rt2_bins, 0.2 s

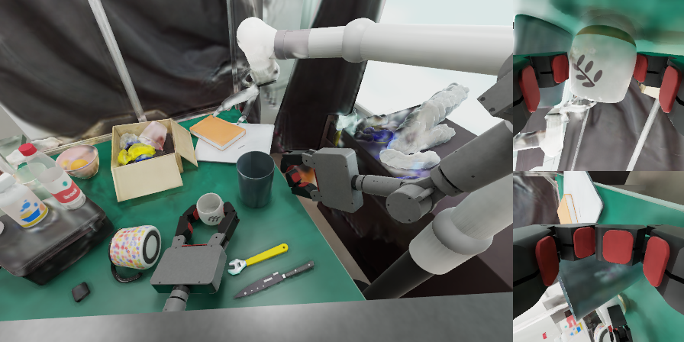R 720 -137 106, 64 55 -54, -49 -25 -83, 0. L 607 118 53, 96 -17 -22, 13 97 -21, 79. Base. Head -3 48. Camera 135 -5 766, 67 -4 -74, -5 -100 0

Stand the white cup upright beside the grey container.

0 128 128 128 128 128 128 255 128 129 125 128 127 128 96 128 128 128 128 128
